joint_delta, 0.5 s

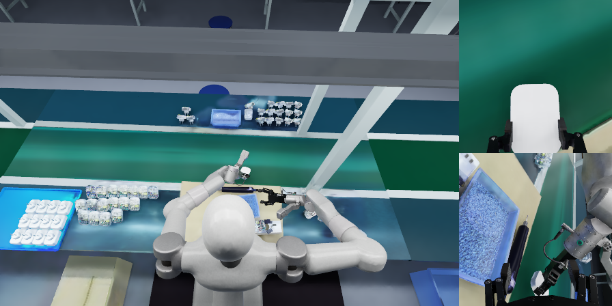R joints 56 80 -89 -99 -12 -50 1, 353 -171 185, 21 91 -36, 48 22 85, 70. L joints -53 4 68 -62 -85 44 35, 555 -78 57, 46 -31 -83, -41 -90 11, 53. Camera -134 7 1383, 54 1 -84, 3 -100 1

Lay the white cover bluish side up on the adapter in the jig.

R500500500500500500500501 L506586420421388574430494
